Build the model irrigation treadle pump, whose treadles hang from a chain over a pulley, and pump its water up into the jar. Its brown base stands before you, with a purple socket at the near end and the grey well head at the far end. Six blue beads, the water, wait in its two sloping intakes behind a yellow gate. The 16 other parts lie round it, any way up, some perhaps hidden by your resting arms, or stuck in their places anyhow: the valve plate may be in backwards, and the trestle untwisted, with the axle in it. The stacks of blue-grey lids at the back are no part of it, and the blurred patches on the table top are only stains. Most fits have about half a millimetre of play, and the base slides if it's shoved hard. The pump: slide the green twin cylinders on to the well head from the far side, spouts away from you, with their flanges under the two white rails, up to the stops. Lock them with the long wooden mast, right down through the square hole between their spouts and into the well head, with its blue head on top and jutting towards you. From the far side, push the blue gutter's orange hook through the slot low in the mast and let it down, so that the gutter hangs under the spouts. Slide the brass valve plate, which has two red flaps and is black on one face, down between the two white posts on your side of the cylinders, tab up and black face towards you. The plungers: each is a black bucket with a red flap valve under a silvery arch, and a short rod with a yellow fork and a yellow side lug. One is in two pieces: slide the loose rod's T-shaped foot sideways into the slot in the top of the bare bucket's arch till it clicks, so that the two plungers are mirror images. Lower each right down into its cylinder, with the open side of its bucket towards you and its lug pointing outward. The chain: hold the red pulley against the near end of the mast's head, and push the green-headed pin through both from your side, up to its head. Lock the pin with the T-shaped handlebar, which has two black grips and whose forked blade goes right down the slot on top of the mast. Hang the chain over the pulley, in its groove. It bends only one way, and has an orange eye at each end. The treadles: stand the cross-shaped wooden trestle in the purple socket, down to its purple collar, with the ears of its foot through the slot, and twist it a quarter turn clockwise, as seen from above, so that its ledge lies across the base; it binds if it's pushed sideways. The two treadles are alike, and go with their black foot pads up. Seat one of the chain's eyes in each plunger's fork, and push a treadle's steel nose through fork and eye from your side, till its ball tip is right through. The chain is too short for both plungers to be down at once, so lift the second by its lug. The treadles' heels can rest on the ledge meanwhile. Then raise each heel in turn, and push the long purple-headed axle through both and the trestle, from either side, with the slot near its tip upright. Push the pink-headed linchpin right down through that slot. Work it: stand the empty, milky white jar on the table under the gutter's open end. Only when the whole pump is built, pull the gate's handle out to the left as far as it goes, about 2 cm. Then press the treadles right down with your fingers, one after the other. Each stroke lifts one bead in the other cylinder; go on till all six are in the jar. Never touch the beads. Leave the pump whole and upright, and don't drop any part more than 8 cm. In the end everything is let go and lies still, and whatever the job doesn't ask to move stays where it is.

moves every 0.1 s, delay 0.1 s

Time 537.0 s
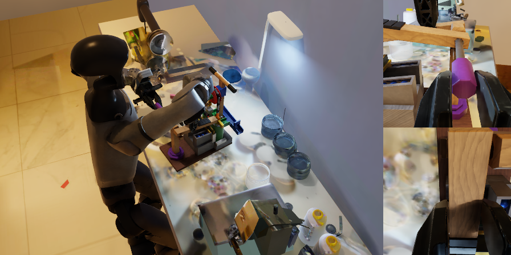C548 R498720446494600493447503585022e496655411 L473717467551501414414497449016e406701506

L502493498499500497500
L501493499
L501494499499500497500
L501494499499500497500
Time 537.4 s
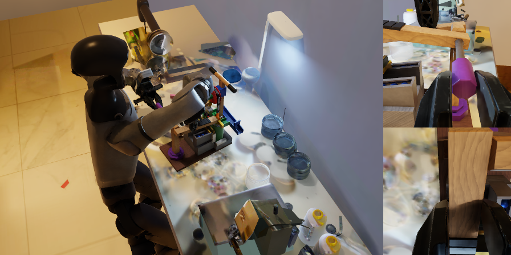C548 R498720446495600493447503585022e496655411 L473717467551500414414497449016e407701506

L501494499499500497500
L501493499498500497500
L501493499498500497500
L500494500498500497514
L500495501499500497508
L501495502499500497500
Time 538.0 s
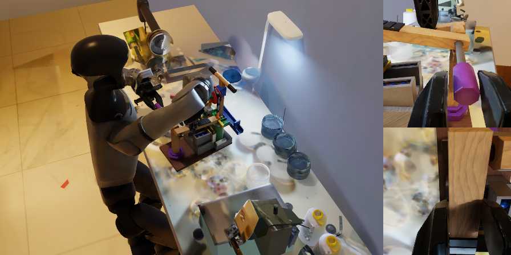C548 R498720446494600493447503585022e496655411 L473717467551500414414497449023e407701506

L501495502499499497500
L502494502499499497500
L502494501499499497500
L502493501499499496500
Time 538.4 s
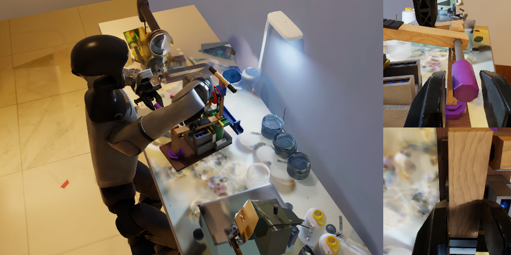C548 R498720446494600493447503585022e496655411 L473717467551500414414496450024e407701506

L502493501499499497500
L502493501499499497500
L502493501499500496500
L502493500499500496500
L502494500499500497500
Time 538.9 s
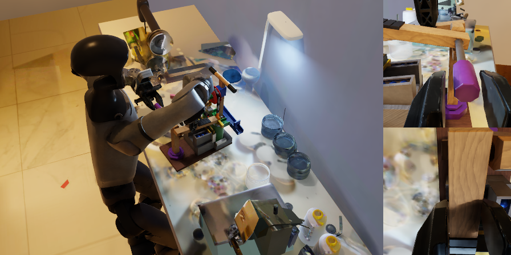C548 R498720446494600493447503585022e496655411 L473717467551501414414497449024e407701506

L501494501498499497500
L501494501498499497500
L501495501499499497495
L501495501499499497495
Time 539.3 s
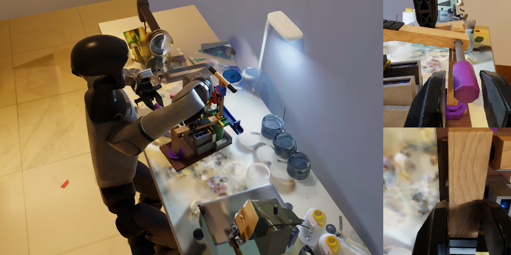C548 R498720446494600493447503585022e496655411 L473717467551500414414497449023e407701506

L501495501499499497494
L502494501499499497494
L502494501499499497494
L502494501499499497494
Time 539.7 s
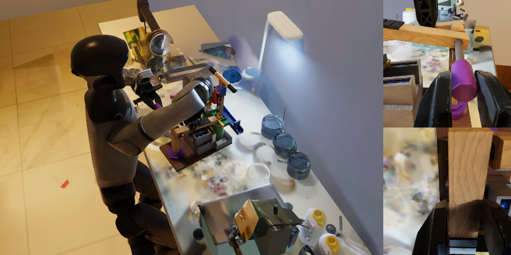C548 R498720446494600493447503585022e496655411 L473717467551500414414496449016e407701506

L501494500499500497495
L501494500499500497495
L501494500499500497507
L501494500499500497500
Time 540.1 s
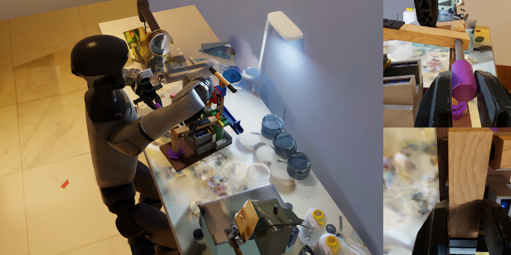C548 R498720446494600493447503585022e496655411 L473717467551500414414496449016e407701506

L501494500499500497500
L501495500499500497500
L501494500500500498500
L501493500501500499500
L501493500502500500500
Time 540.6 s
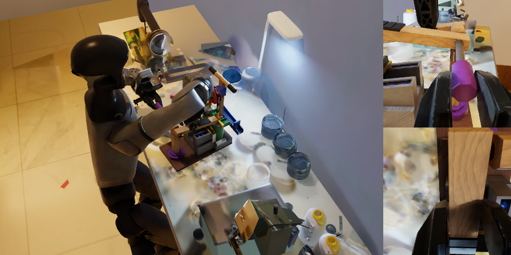C548 R498720446494600493447503585022e496655411 L473717467551501414414498449016e407700506

L501493500503499501500
L501494500
L501495500
L501496501
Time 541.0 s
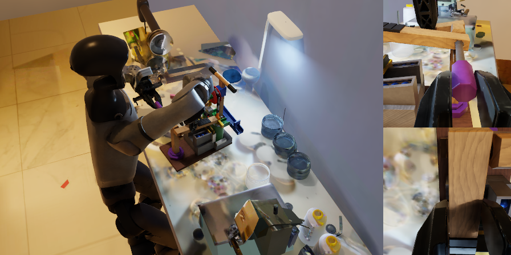C548 R498720446494600493447503585022e496655411 L473716467551505414414498449016e406697507

L501497501
L501497501
L501497500
L501497500
L501497500
L501497500
L501497501
L501497500
L501497500
L501497500
L501497501
L501497501
L501497501
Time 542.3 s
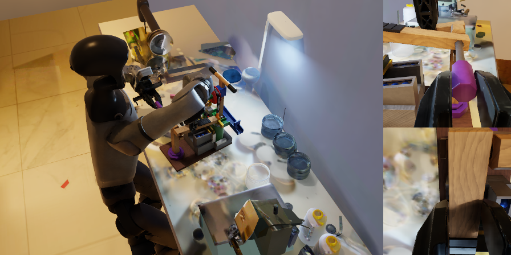C548 R498720446494600493447503585022e496655411 L473715467551505414414498449016e406697507

L501498501
L502498499
L503498497
L502498497
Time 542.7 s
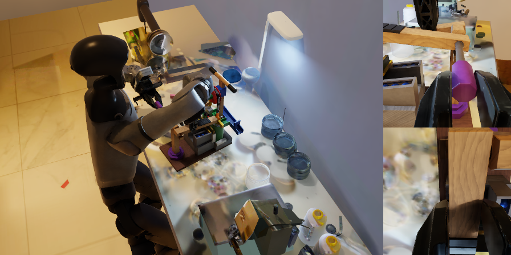C548 R498720446494600493447503585022e496655411 L473715467551505414414498449016e407697507

L502499496
L500500500
L500500500
L499500501
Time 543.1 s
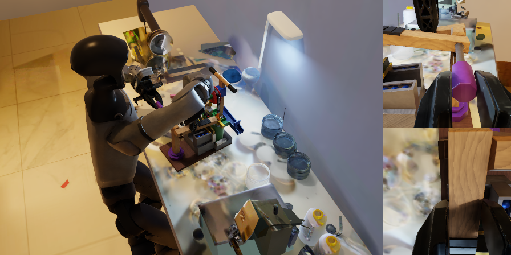C548 R498720446495600492447504585022e496655411 L473715467551504414414498449016e407697507

hold
hold
hold
hold
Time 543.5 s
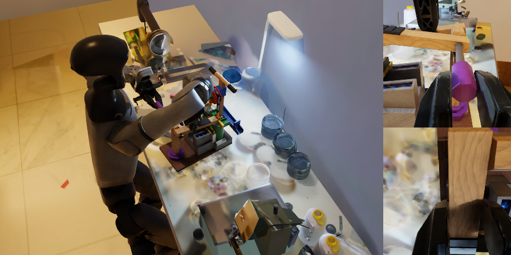C548 R498720446495600493447504585022e496655411 L473715467551504414414498448016e407697507

L500500501499500499500
L500501501
L500502501498500498500
L499502501497500498500
L499502501
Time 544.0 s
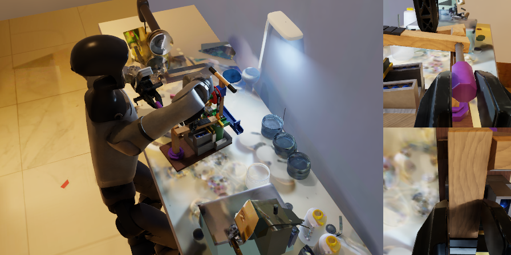C548 R498720446494600493447503585022e496655411 L473715467551502414414498449016e407698506

hold
hold
hold
hold
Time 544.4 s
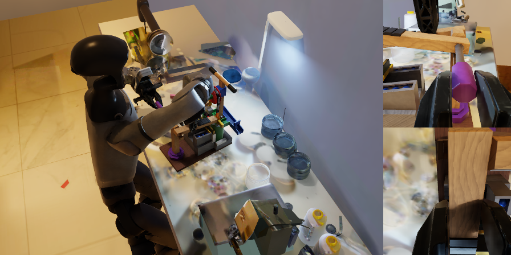C548 R498720447494600494447502585022e496655411 L473715467551500414414498449016e406699506

hold
hold
L500502500
L500503500
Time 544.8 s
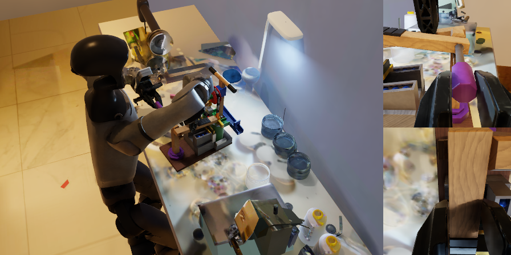C548 R498720446494600493447503585022e496655411 L473715467551500414414498449016e406700506

L500504500
L500505500
L500504500
L500504500
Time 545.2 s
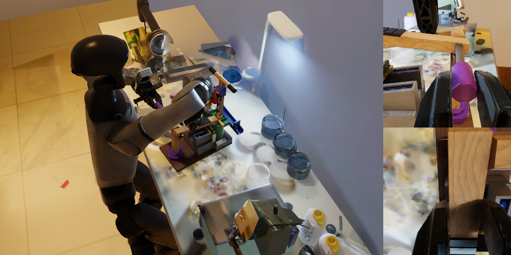C548 R498720446494600493447503585022e496655411 L473716467551499414414499449016e407701506

L500503500
L500503500
L500503500
L500503500
L500503500
L500503500
L500503500
L499503500
L499502500
L499501500
hold
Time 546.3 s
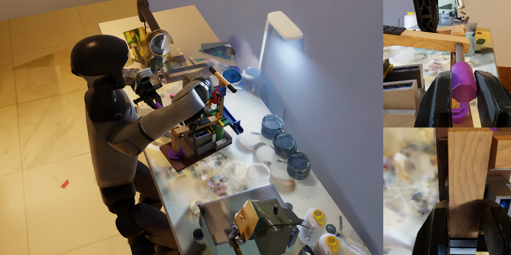C548 R498720446494600493447503585022e496655411 L473716467551499414414498449016e406701506

hold
hold
hold
hold
hold
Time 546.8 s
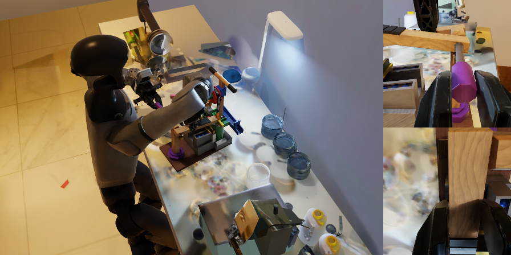C548 R498720446494600493447503585022e496655411 L473716467551500414414498449016e406701506

L501500499503500496500
L501500498506500492500
L502500496502500497500
L502500496497500505500
L503500496493500510500
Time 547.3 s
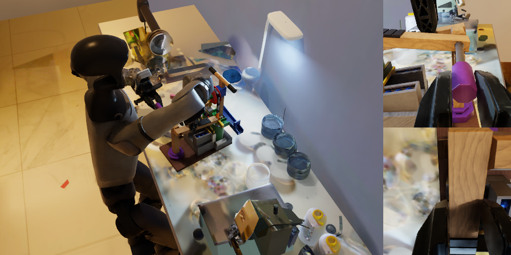C548 R498720446495600492447504585022e496655411 L473716466551501414414504449016e406701506

L500500500500500500500
L500500500500500500508
L499499501
hold
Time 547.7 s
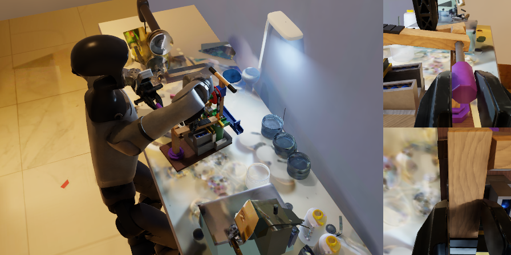C548 R498720446495600492447504585022e496655411 L473716466551501414414499449016e407701506

hold
hold
hold
L500498501
R501500500 L500498502500499499500
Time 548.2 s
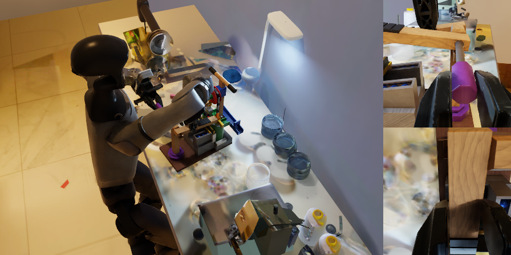C548 R498720446494600493447503585022e496655411 L473716466551502414414498449016e407700506

L499497503
R501501499500500499500 L499497503500498499500
R501501498 L500497502
R501501498 L501497501
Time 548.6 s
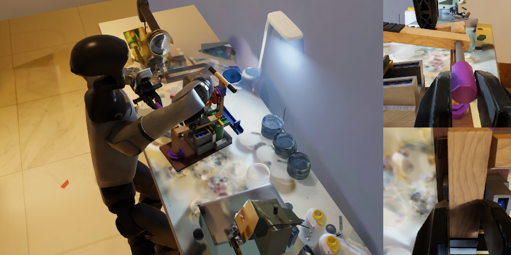C548 R497720447494600494448502585022e496655411 L473716467552502415415498448016e406699506

R502500498 L501497500
R502500498 L501497500
R502500498 L501497500
R502500498 L501498500
R501500498 L501498500
R501500498 L501498500
L501498500
L501498500
L501498500
L501498500
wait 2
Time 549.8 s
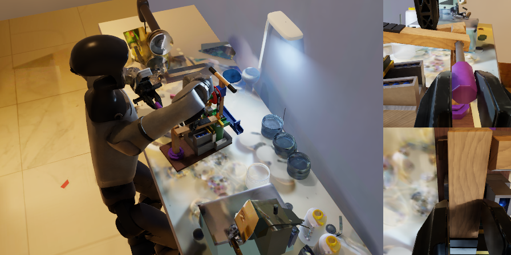C548 R498720446495600494448502585022e496655411 L473716467552502415415499448016e406699506

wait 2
L501500498499500500506
L502500496
L502501495
L503501495
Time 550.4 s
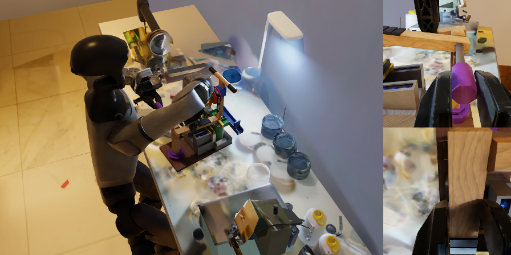C548 R498720446495600494447503585022e496655410 L473715466552500415415498448016e406700506

L502502496
L502502495
L502502495
L502502495
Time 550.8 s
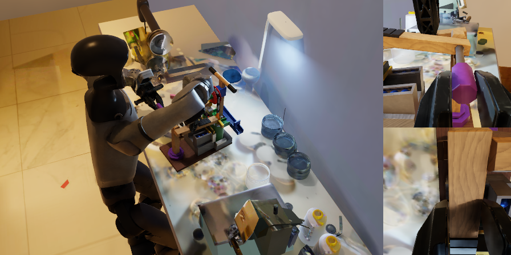C548 R498720446495600494447503585022e496655410 L474715465553500415415498448016e407700506

L502502495
L502502495
L502502496
L502502496
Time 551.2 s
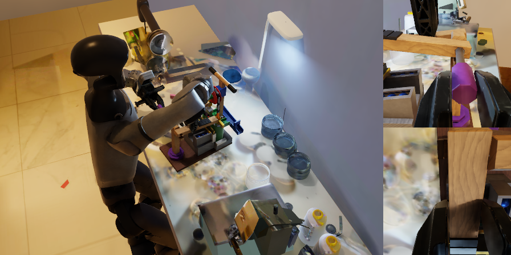C548 R498720446495600493448503585022e496655410 L475715463552500415415498448016e408701506

L503502495
L503502495
L503502495
L503502495
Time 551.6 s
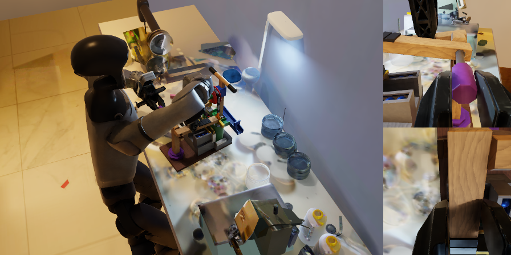C548 R498720446495600493448503585022e496655410 L476715462552500415415498448016e409702507

L502502496
L502502496
L503502495
L503502495
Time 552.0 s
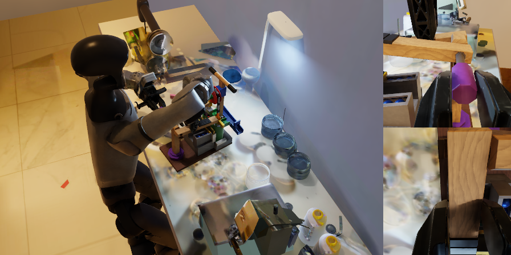C548 R498720446496600493448504585022e496655410 L477715461552500415415498448016e409703507

R499500502 L500500500500500500500
R498500504 L500500500
R498500504
R498500503
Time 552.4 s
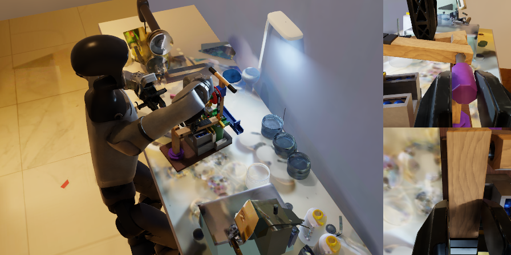C548 R498721445496600492448504585022e496655410 L477715460552500415415498448016e409703507

R498500503
R498500503
R498500503 L500500501
R498500504 L499501502
R498500504501501500500 L498501503
R498500504 L497501504
R498500502 L498501504
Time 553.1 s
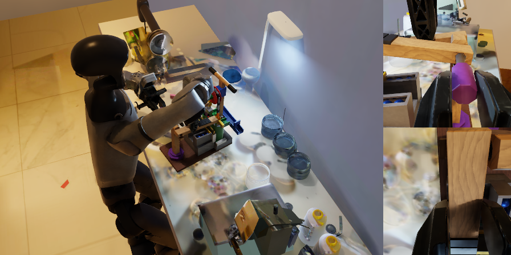C548 R498720446495600494448503585022e496655410 L477716460552500415415497448016e409703507

L499501502
hold
hold
hold
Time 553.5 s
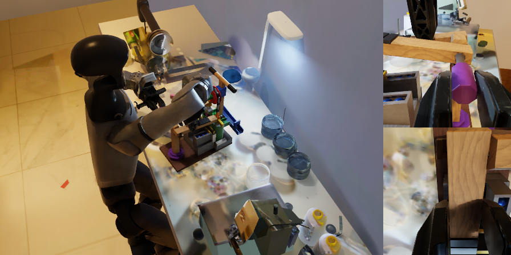C548 R497720447495600494448502586022e496655411 L476716461552500415415497448016e409703507

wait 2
L501501500
L501502498
L502502496
L503502494
L502501495
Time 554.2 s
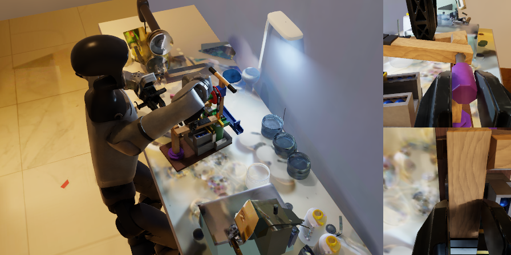C548 R498720446496600493448504586022e496655411 L477716460552500415415499448016e409704507

L502501495
L503501494
R499500502 L503501494
R499500503 L500500500500500500500
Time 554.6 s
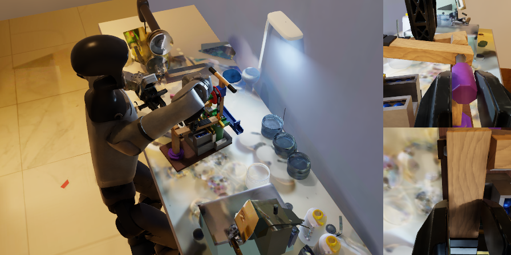C548 R498720446497600492448505585022e496655411 L478716459552499414414499448016e410704507

R498500504 L500500500
R498500504
R498500503
R498500503
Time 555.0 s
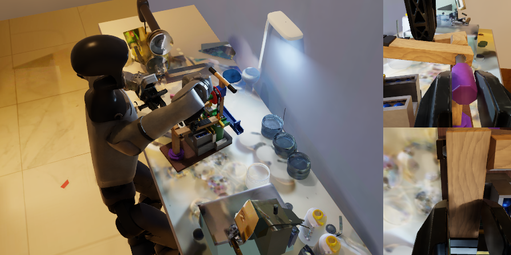C548 R498721446497600492448505585022e496655411 L478716459552499414414499448016e410705507

R498500503
R499499503
R499499503 L500501499
R499499503 L499501499
R499499503 L499502499500499500500
R499499503 L499502499
R499499502 L499501499
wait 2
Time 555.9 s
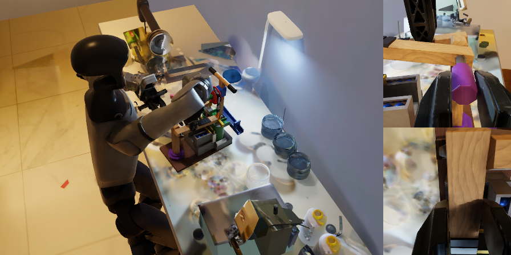C548 R498720446496600493448504585022e496655411 L478716459553499415415499447016e410705506

hold
hold
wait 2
L500501498
L500502496
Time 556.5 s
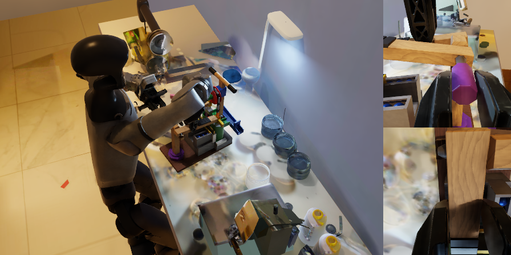C548 R498720446496600493448504585022e496655411 L477716459553499415415499447016e410705506

L501502495
L502501494
L502501496
L502501495
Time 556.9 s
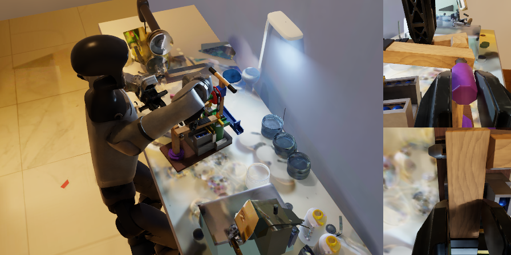C548 R498720446495600493448504585022e496655411 L478716458553499415415500447016e410706506

L502501495
L502501495
R499500502 L502501495
R498500503 L500500500
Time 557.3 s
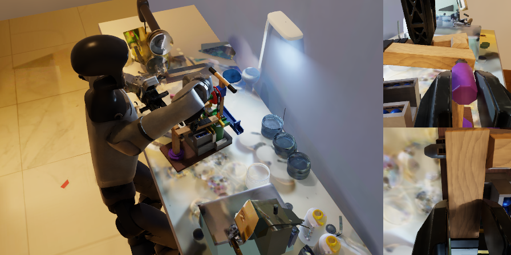C548 R498720446496600492448505586022e496655411 L479716457553499415415499447016e411707507

R498500504 L500500500
R498500504 L499500501
R498500503
hold
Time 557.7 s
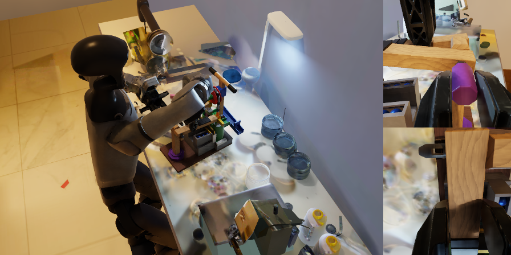C548 R498720446495600493448503586022e496655411 L479716457553499415415499447016e411707507

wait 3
R500501501 L500500499
R501501501 L500500498
L501500497
L502500495
